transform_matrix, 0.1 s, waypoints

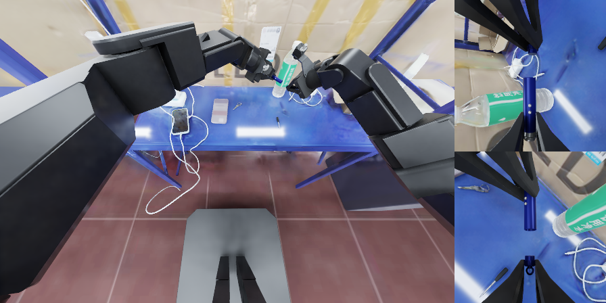R 657 -211 148, 63 29 -72, 64 -72 27, 11. L 717 -150 154, 12 -84 -53, -37 46 -81, 11. Base. Camera 218 29 446, 49 0 -87, -1 -100 0
right matrix: 0.443 0.639 0.629 0.657 0.632 -0.720 0.286 -0.211 0.636 0.271 -0.722 0.148; gripper: 0.011
left matrix: -0.923 -0.366 0.121 0.717 -0.292 0.460 -0.838 -0.150 0.251 -0.809 -0.532 0.154; gripper: 0.011
base: 0.000 0.000 0.000

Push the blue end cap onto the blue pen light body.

right matrix: 0.448 0.639 0.625 0.664 0.632 -0.721 0.285 -0.203 0.633 0.267 -0.727 0.156; gripper: 0.000
left matrix: -0.925 -0.362 0.114 0.717 -0.283 0.457 -0.843 -0.150 0.253 -0.812 -0.525 0.154; gripper: 0.000
